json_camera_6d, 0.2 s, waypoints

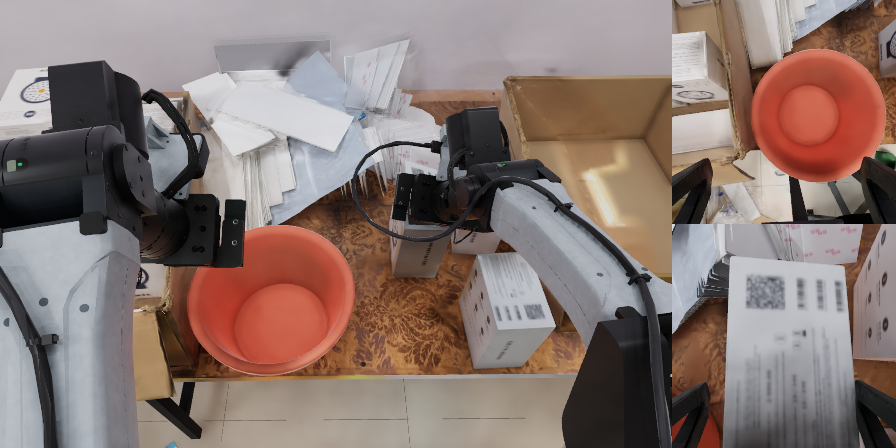R 144 -27 709, -17 5 98, 98 14 17, 97. L -161 19 494, 1 17 99, 100 1 -2, 98. Camera 720, 0 -60 -80
{"right": {"position": [0.144, -0.027, 0.709], "rotation": [0.133, -0.989, 0.069, 0.976, 0.143, 0.165], "gripper": 0.097}, "left": {"position": [-0.161, 0.019, 0.494], "rotation": [0.011, -0.986, 0.168, 1.000, 0.009, -0.015], "gripper": 0.098}}

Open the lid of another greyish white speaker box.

{"right": {"position": [0.151, -0.029, 0.712], "rotation": [0.042, -0.997, 0.071, 0.999, 0.044, 0.017], "gripper": 0.092}, "left": {"position": [-0.161, 0.019, 0.494], "rotation": [0.011, -0.986, 0.168, 1.000, 0.009, -0.015], "gripper": 0.098}}
